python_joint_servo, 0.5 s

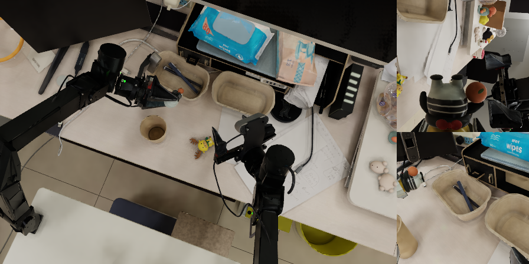R joints 6 85 52 8 -39 -3, 408 -144 185, 61 71 -34, 67 -70 -25, 88. L joints -15 113 83 -8 61 -59, 423 21 172, 11 -95 -31, 13 -29 95, 37. Camera 174 -139 1044, 22 7 -97, 33 -94 0
right.servo_j([0.113, 1.488, 0.902, 0.148, -0.687, -0.044])
right.gripper.move(0.088)
left.servo_j([-0.270, 1.977, 1.442, -0.133, 1.069, -1.034])
left.gripper.move(0.037)

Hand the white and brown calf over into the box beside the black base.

right.servo_j([0.340, 1.754, 1.088, 0.442, -0.806, 0.231])
right.gripper.move(0.089)
left.servo_j([-0.202, 2.072, 1.404, 0.396, 1.400, -1.687])
left.gripper.move(0.000)
